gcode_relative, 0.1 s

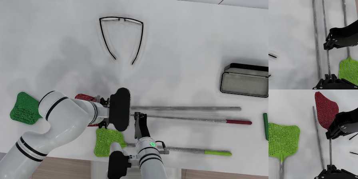R 329 3 70, 43 17 -89, 90 -14 41, 4. L 338 90 88, -16 -16 -97, -99 6 15, 11. Camera 454 -5 860, -5 2 -100, 1 -100 -2

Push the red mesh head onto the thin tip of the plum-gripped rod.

T1 G91 G1 X0.0 Y0.0 Z0.0 A0.0 B0.0 C0.0 S0.0
T2 G91 G1 X-0.5 Y-1.5 Z-0.5 A0.0 B0.0 C0.0 S0.0
